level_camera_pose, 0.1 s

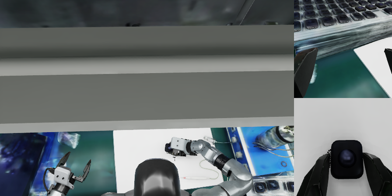R 133 1032 187, -66 74 11, 19 2 98, 40. L -241 856 114, 34 25 91, 94 -1 -34, 82. Camera 1050, 2 92 39, 100 -2 0
R533758297434574511519502598040 L440714279534525591594499466082

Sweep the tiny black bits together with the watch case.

R537753297434574511518502598036 L440714279534525591594499465082
